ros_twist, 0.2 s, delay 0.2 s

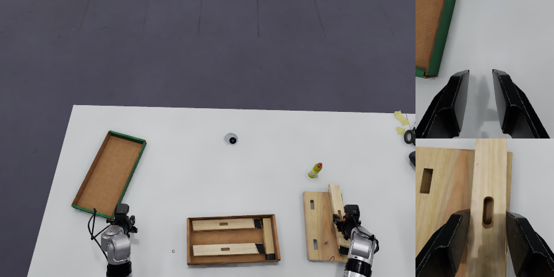R 286 -395 53, 60 0 -80, -3 -100 -2, 34. L 278 324 68, 54 -3 -84, -5 -100 0, 24. Camera 42 37 1137, 45 2 -89, 1 -100 -2

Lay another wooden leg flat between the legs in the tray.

right_twist: {linear: {x: -0.017, y: 0.245, z: 0.027}, angular: {x: 0.19, y: 0.07, z: 1.04}}
right_gripper: {position: 0.000}
left_twist: {linear: {x: 0.000, y: 0.000, z: 0.000}, angular: {x: 0.00, y: 0.00, z: 0.00}}
left_gripper: {position: 0.024}
